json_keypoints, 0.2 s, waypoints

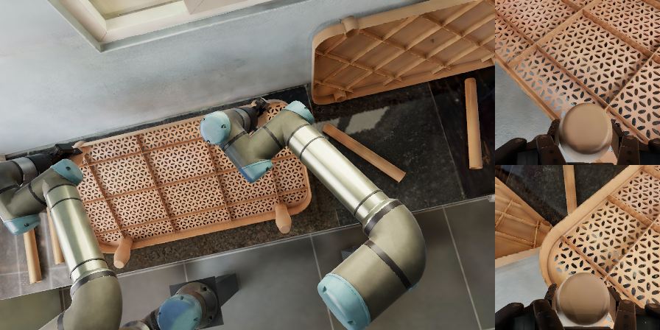R 527 -36 354, 30 -35 -89, -51 73 -46, 57. L 532 565 356, 31 -34 -89, -51 73 -45, 57. Camera 140 -49 1546, 20 7 -98, -21 -97 -11
{"right": {"points": [490.4, 5.7, 461.0, 546.2, -63.7, 371.9, 507.0, -7.7, 336.8]}, "left": {"points": [495.0, 606.3, 462.6, 512.3, 593.5, 338.5, 551.1, 537.4, 373.4]}}

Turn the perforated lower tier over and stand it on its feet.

{"right": {"points": [481.0, 7.2, 475.3, 526.9, -48.4, 377.6, 508.4, -21.7, 360.6]}, "left": {"points": [484.8, 610.2, 474.7, 512.9, 577.6, 361.2, 530.4, 551.2, 378.9]}}
